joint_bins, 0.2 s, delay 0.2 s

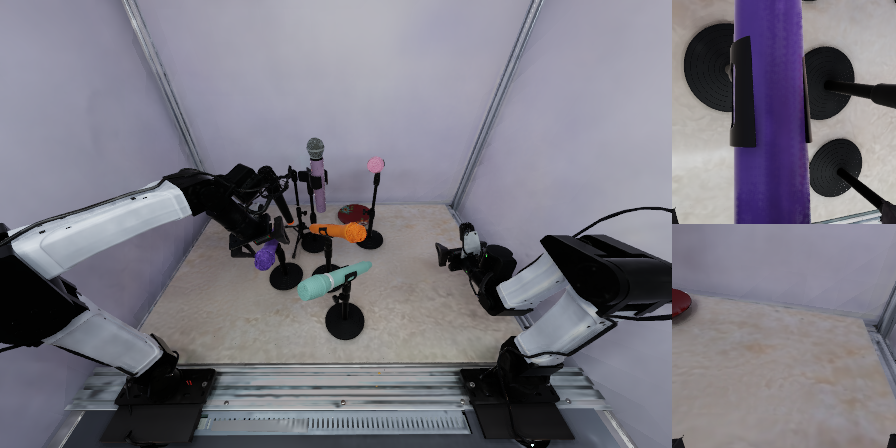R joints 0 91 12 70 -5 -8, 367 -379 120, 98 10 -17, 12 -99 12, 95. L joints -38 84 82 -64 6 -49, 262 180 218, 26 -32 -91, 13 -92 36, 95. Camera -167 3 662, 76 0 -65, 0 -100 0

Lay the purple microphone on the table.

128 128 128 128 128 128 255 128 128 127 128 128 128 253
